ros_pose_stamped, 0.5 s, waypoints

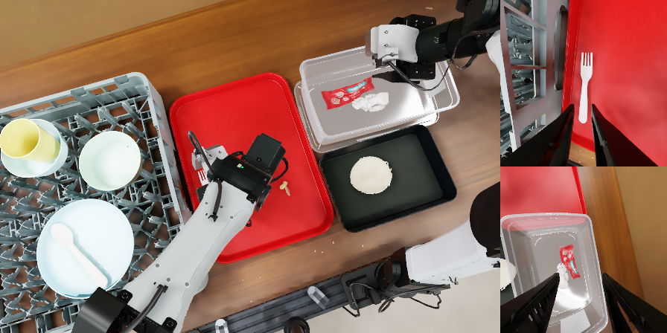R 400 -342 197, 41 35 -84, 90 -27 33, 59. L 269 35 76, 20 27 -94, 13 -96 -25, 26. Camera 161 -5 751, 21 -7 -97, -33 -95 -1
right_pose: {position: {x: 0.3995, y: -0.3421, z: 0.1969}, orientation: {x: -0.745, y: -0.605, z: -0.282, w: 0.007}}
right_gripper: {position: 0.0595}
left_pose: {position: {x: 0.2692, y: 0.0349, z: 0.0757}, orientation: {x: -0.984, y: -0.049, z: -0.110, w: 0.134}}
left_gripper: {position: 0.0258}

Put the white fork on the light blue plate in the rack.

right_pose: {position: {x: 0.3995, y: -0.3420, z: 0.1968}, orientation: {x: -0.745, y: -0.604, z: -0.282, w: 0.007}}
right_gripper: {position: 0.0602}
left_pose: {position: {x: 0.2850, y: 0.0555, z: 0.0159}, orientation: {x: -0.989, y: -0.032, z: -0.116, w: 0.090}}
left_gripper: {position: 0.0259}
